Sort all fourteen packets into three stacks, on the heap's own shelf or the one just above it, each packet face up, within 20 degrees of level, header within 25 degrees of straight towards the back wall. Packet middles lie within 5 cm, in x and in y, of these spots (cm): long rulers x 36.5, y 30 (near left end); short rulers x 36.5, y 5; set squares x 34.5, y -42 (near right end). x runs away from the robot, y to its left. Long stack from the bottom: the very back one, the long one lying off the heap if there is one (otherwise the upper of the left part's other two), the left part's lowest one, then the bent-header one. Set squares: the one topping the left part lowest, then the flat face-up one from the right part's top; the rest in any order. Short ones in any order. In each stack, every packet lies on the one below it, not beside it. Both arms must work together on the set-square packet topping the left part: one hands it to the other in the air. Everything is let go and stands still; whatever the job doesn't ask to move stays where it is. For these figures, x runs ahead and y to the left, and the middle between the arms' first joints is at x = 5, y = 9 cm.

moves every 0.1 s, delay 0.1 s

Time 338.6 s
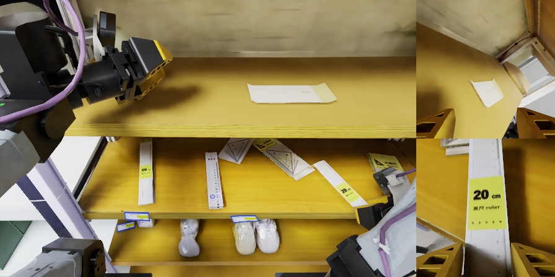C541 R588626332462562569590505544034 L480545351580502560539423450046

R504497493501498496490
R504497493501497497490
R504497493501497497490
R504497492500498497490
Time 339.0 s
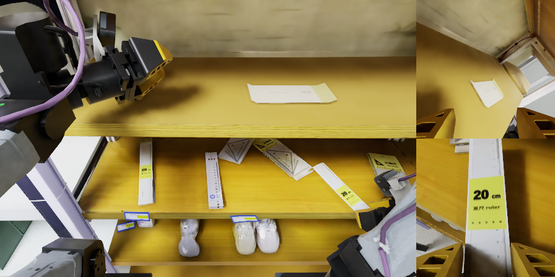C541 R587626329461561569588504547034 L480545351580502560539423450046

R503497493500498497490
R504498496500499497490
R505498498500499497490
R506498500500500497490
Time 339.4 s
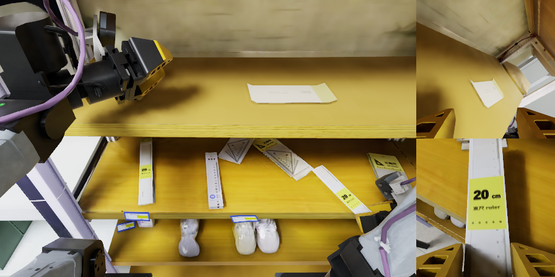C541 R587625327459561568587504549034 L480545351580502560539423450046

R507498500
R507498500
R507498500
R506498500
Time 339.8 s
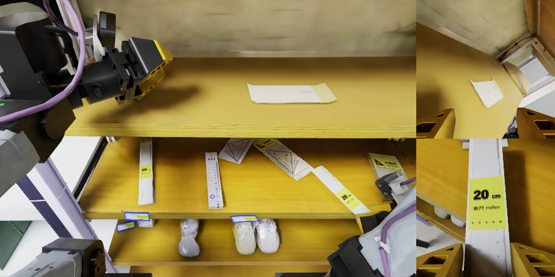C541 R587625327459562568587504549034 L480545351580502560539423450046

R504499500
R503499500
R502499501
R502499501
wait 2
R502495502500502499490
R502490503500503499490
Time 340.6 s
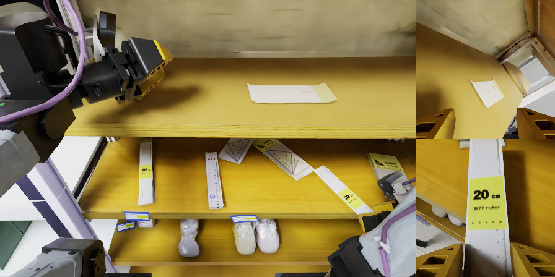C541 R588625327461562568587502549034 L480545351580502560539423450046

R504488509500505499490
R505487514500507501490
R506490520500508502490
R510493525501509501490
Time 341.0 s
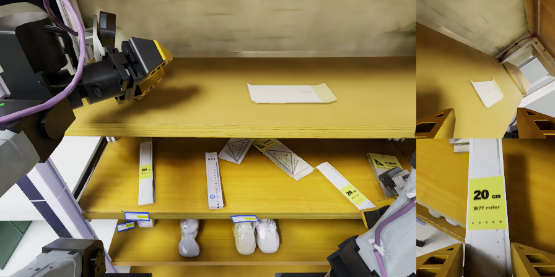C541 R589622329464564568589502545034 L480545351580502560539423450046

R514497527503509500490
R515499528504510500490
R512500521504508500490
R510501519504507500490
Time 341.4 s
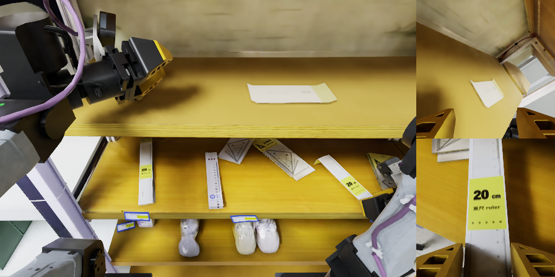C541 R591622335468566568592503540034 L480545351580502560539423450046

R508502518504506500490
R505502515505505500490
R503501511505503500490
R501500508505502500490
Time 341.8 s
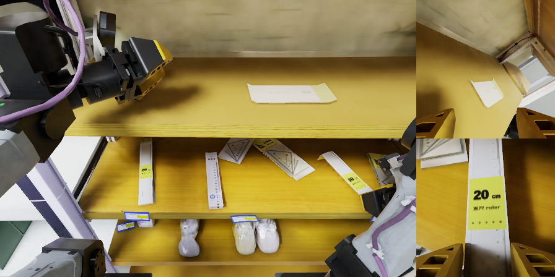C541 R593622338472566570594503535034 L480545351580502560539423450046

R500502508504501499490
R499504508504501499490
R498507508503500499490
R499508508503500499490
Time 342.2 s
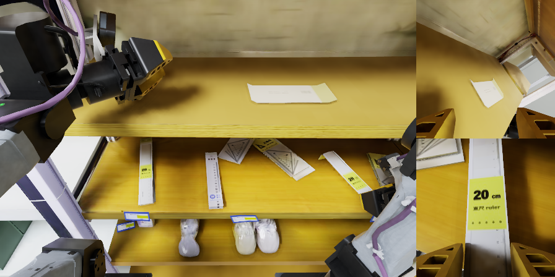C541 R594623339473566570594503533034 L480545351580502560539423450046

R500508507503500498490
R500509505
R499510504
R499510504
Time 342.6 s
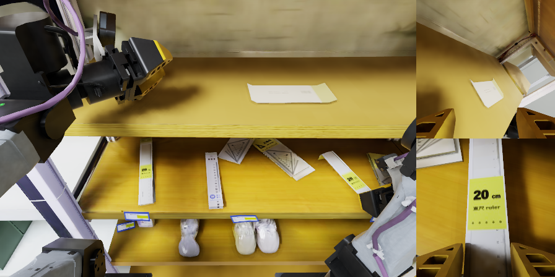C541 R594624339474566571594501533034 L480545351580502560539423450046

R499509504
R498508504
R498507504
R497507504
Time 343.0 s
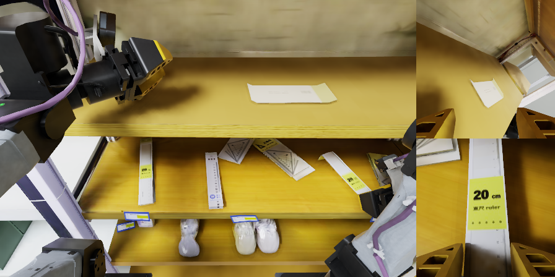C541 R594625340475566571594500533034 L480545351580502560539423450046

R497507503
R498505503
R500502503
R501499503
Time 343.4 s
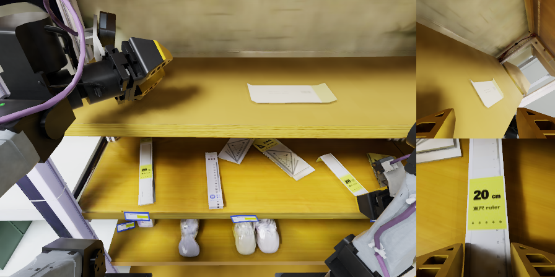C541 R593627340474566571594501533034 L480545351580502560539423450046

R500499502
R499499501
hold
hold
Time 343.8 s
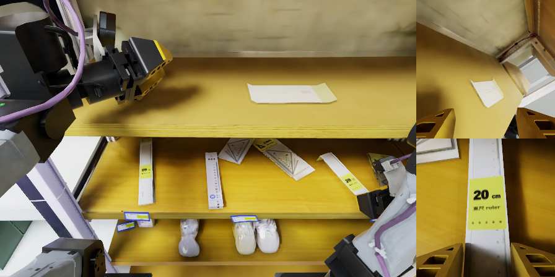C541 R594626340475565572594500533034 L480545351580502560539423450046

hold
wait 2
R499501500499500501490
R499503500498500501490
R499503500
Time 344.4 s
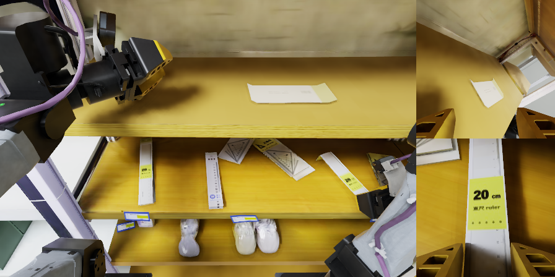C541 R594626341474565572594501533034 L480545351580502560539423450046

R500502499
R501501499
hold
R501501499
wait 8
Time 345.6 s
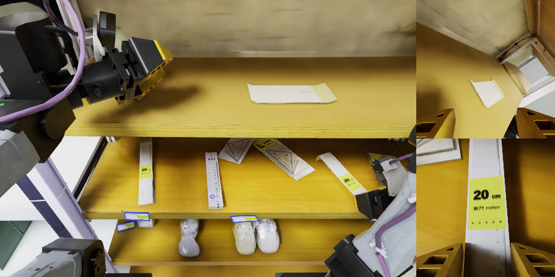C541 R593627341473565571594502533034 L480545351580502560539423450046

hold
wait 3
R500500500499500499490
R498500500498499499490
R496500498
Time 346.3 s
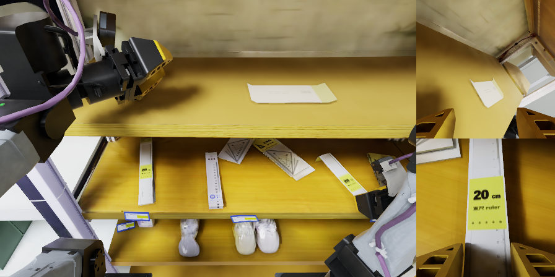C541 R593627341474565571594502533034 L480545351580502560539423450046

R494500496
R492500493
R489500490
R486501488
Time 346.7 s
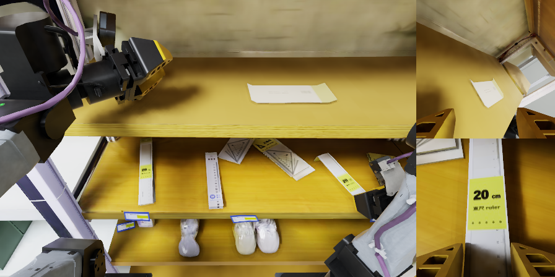C541 R592627340473566570594502534034 L480545351580502560539423450046

R486501487
R486501487
R487501486
R487501486
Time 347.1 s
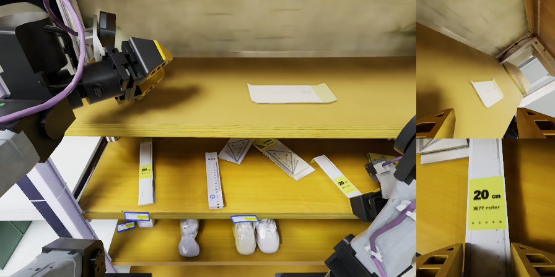C541 R589627338473566570594502534034 L480545351580502560539423450046

R487501486
R487501485
R487501485
R489501488
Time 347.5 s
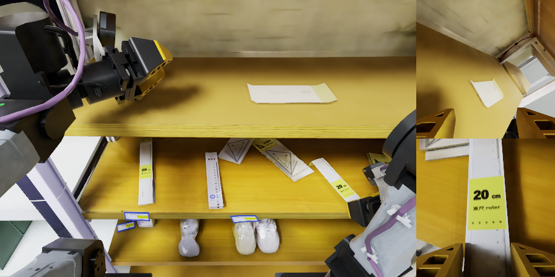C541 R586627335474566570594502533034 L480545351580502560539423450046

R489501489
R489501489
R489501488
R489501488
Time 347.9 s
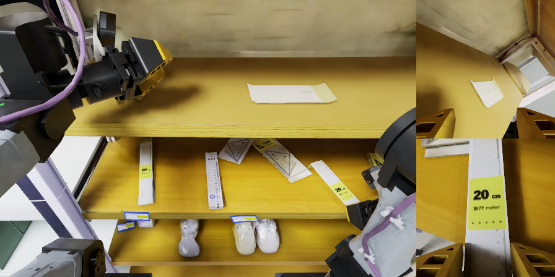C541 R585627333474566570594502533034 L480545351580502560539423450046

R489500488
R489500489
R490500491
R491501494
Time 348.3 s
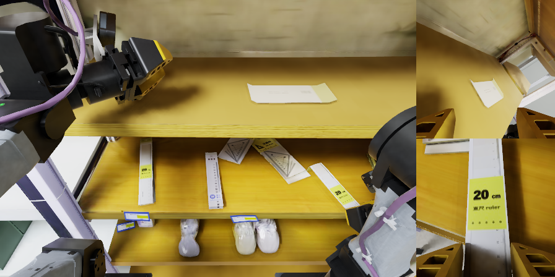C541 R584627331474567570594501533034 L480545351580502560539423450046

R493501495
R493501495
R493501495
R493501496
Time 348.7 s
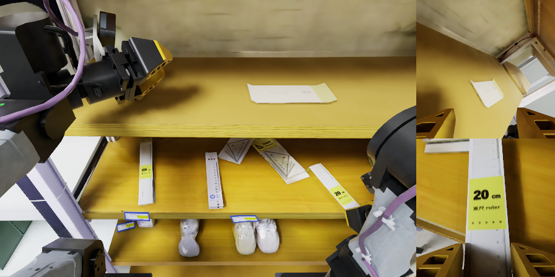C541 R583627330474567570594501534034 L480545351580502560539423450046

R494501497
R496500498
R498500498
hold
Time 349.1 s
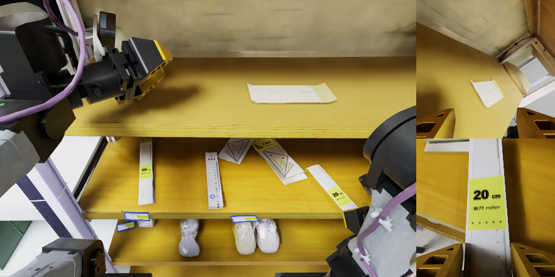C541 R582627330473567570594502535034 L480545351580502560539423450046

hold
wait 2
R503497500
R505493500
R506487501
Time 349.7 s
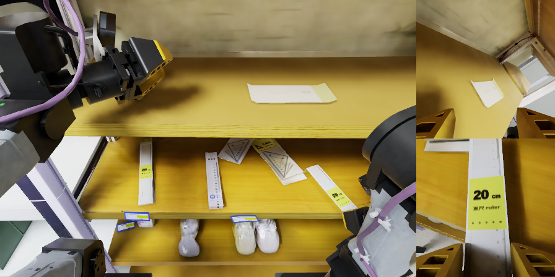C541 R581627329473567569594502535034 L480545351580502560539423450046

R507481502
R509476503
R508474503
R504478508503501499490
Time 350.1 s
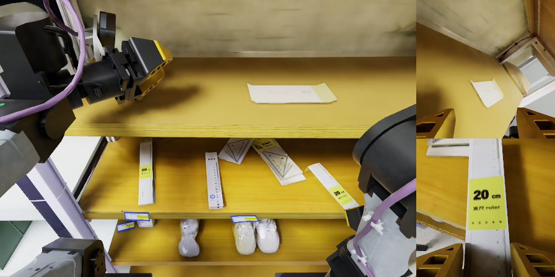C541 R581623329473568568594503535034 L480545351580502560539423450046

R501481512505502500490
R497483517507503500490
R494484521509503502490
R490486523510504502490
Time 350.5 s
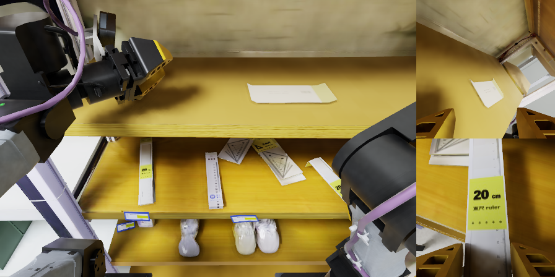C541 R581619330474568569594500535034 L480545351580502560539423450046

R489487525511504502490
R488488525512505501490
R487489525512505500490
R486492525511506499490
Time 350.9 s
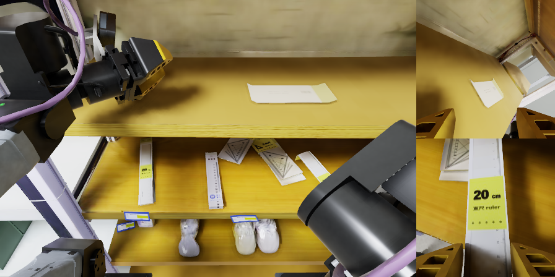C541 R575619334475565571594499534034 L480545351580502560539423450046

R486493526511506498490
R486493528511508498490
R487492530511510498490
R484485531511510499490
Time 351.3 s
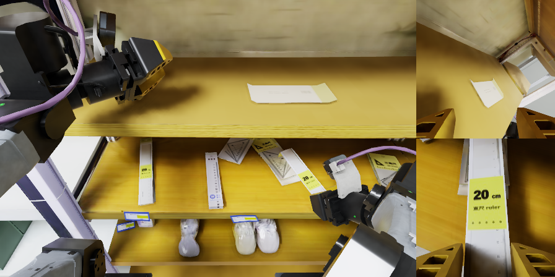C541 R564621337475561575593495535034 L480545351580502560539423450046

R484479532512511501490
R481473529511512503490
R480470525511513505490
R478467523512514506490
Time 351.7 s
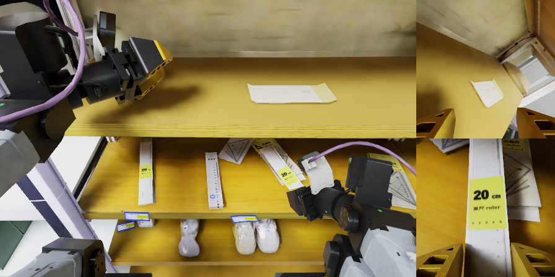C541 R551621342473560575592493539034 L480545351580502560539423450046

R478466523513515506490
R476466527515516507490
R475465533518517507490
R484466533518517508490
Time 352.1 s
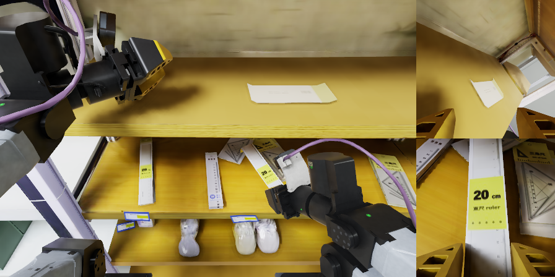C541 R539621342472560575591492540034 L480545351580502560539423450046

R480463535521517511490
R472460536523516514490
R470460531523512514490
R468466531520512515490
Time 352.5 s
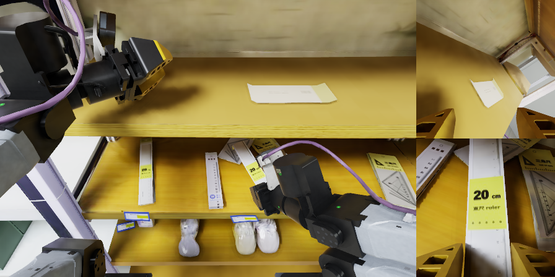C541 R531623345479559578593487535034 L480545351580502560539423450046

R465464534520512517490
R463470540516511518490
R463476546511509518490
R470468542513508519490
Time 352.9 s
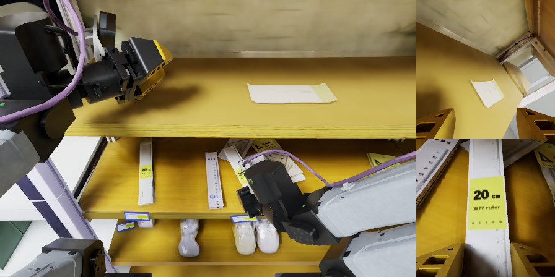C541 R525628349484559579594483531034 L480545351580502560539423450046

R477470541511506518490
R482477539507504516490
R483480534506503514490
R482481531505501514490
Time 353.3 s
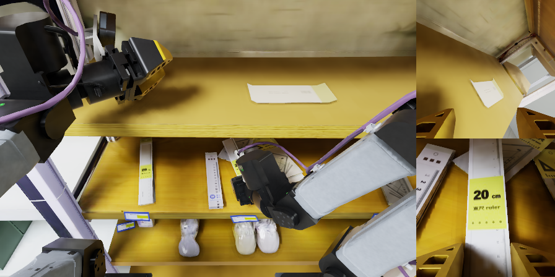C541 R523629356487559579596488525034 L480545351580502560539423450046

R483482529505500513490
R485481527505500512490
R486484525505500511490
R487486523504499510490
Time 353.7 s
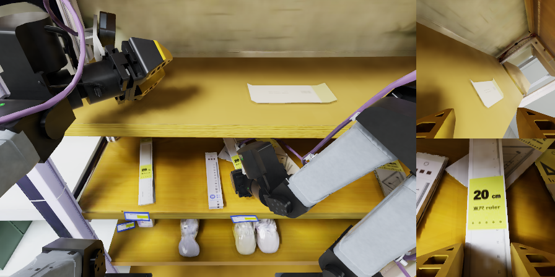C541 R523629361486561578597492524034 L480545351580502560539423450046

R487486521504499509490
R487486518505499508490
R487486515505499507490
R488488515504499506490
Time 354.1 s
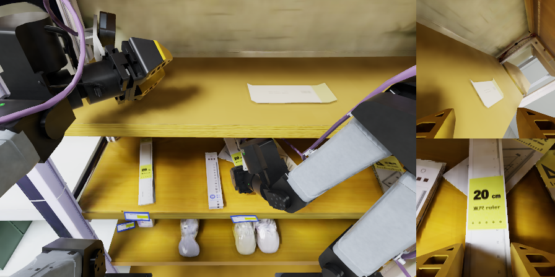C541 R523629363484562577597496524034 L480545351580502560539423450046

R488489515502500505490
R488491515501500505490
R489493514500500504490
R490496513499500504490
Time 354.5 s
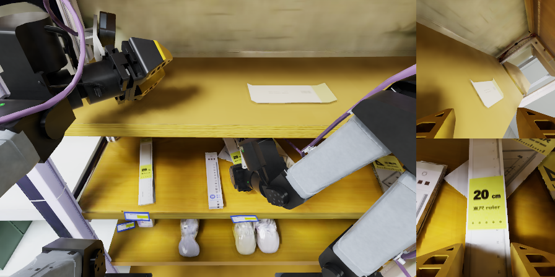C541 R522629364484563576597496524034 L480545351580502560539423450046

R491498512498500504490
R491499511498500503490
R492501509497500503490
R492503507497500503490
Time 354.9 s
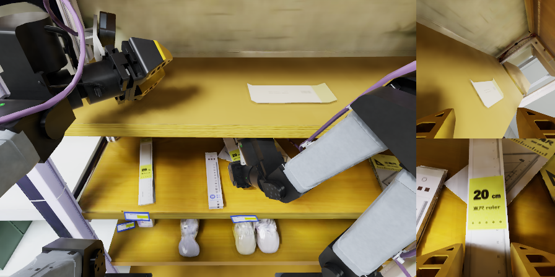C541 R522628365483564575597497524034 L480545351580502560539423450046

R493504506497500503490
R494505505497500502490
R494504505497500502490
R494504504497500502490
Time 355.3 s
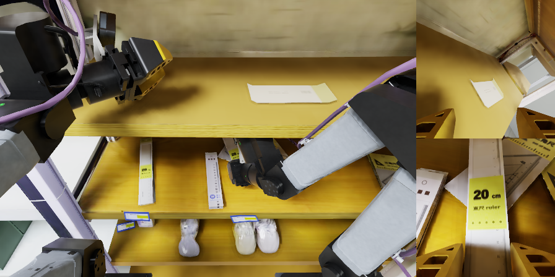C541 R521628366484565574597497524034 L480545351580502560539423450046

R494504504498500503490
R494504503498500503490
R495504502498500502490
R497503500
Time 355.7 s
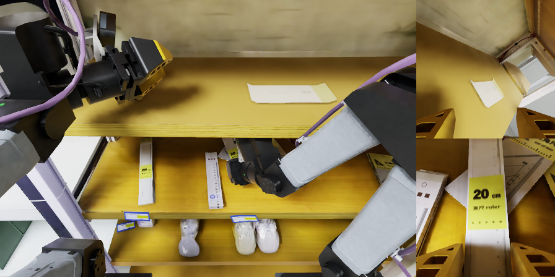C541 R521628367483565574597498524034 L480545351580502560539423450046

R498503499
R499502499
R499502499
R499502499
